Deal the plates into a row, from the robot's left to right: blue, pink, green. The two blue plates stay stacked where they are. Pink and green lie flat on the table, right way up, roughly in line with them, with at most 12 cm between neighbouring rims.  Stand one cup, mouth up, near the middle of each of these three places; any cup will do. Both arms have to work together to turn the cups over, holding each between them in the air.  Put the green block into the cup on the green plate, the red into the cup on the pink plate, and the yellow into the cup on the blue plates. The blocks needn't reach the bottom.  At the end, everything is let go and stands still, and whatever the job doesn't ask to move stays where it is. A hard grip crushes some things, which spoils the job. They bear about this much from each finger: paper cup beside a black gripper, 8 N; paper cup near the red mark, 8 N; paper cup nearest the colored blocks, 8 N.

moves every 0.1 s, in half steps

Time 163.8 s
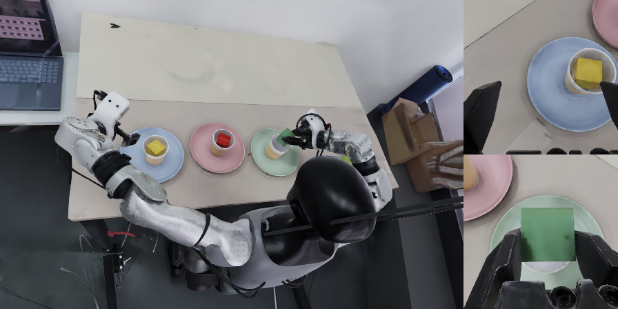C558 R597668368451574547570501571039e643639316 L479659350538570561586498449082e496624293

R504530503 L495504495
R500522502 L493504495
R498518502 L495506495
R496516501 L494506497
R496518499 L497506495
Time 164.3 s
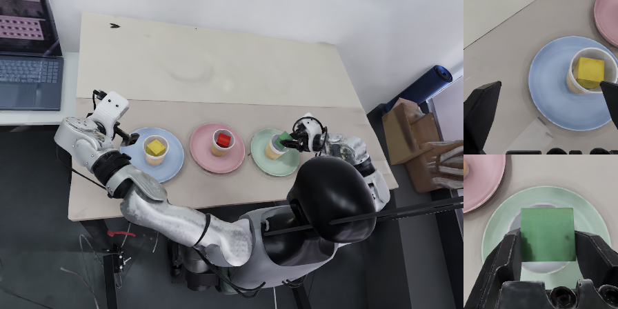C558 R598673368453575547571501570039e644641315 L478659350537570561586499449082e496625293

R496514499 L495504495
R496514499 L497504495
R496514499 L496504497
R496514499 L495504495
R496508499 L497506495
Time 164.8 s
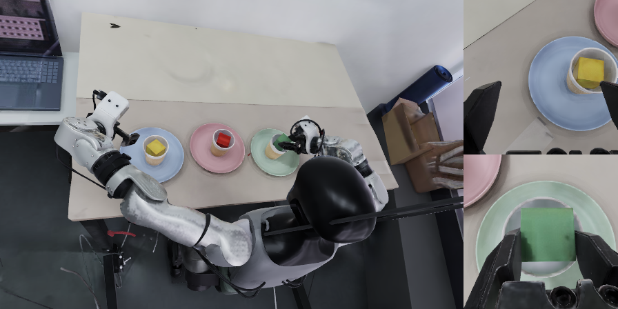C558 R598676369453575547572501570039e644643314 L478659350537570561586499449082e496625293

R496504499 L495506495
R496500499 L497506495
R496500499500498502514 L495504495
R494498497500498502507 L497504495
R496498499 L495504495
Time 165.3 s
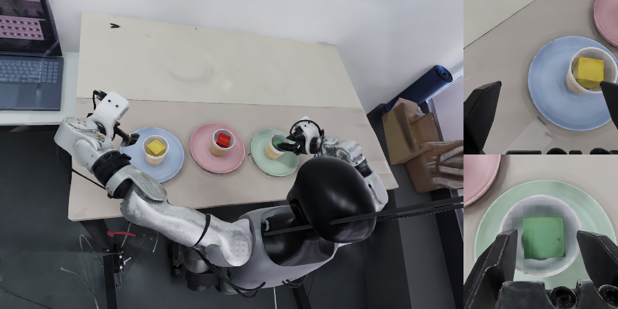C558 R598677369453575547572501570046e644643314 L479659350537570561586498449082e496625293

R496498499 L495504495
R496498499 L495504495
R496498499 L494504497
R496498499 L496506497
R496498499 L495504495
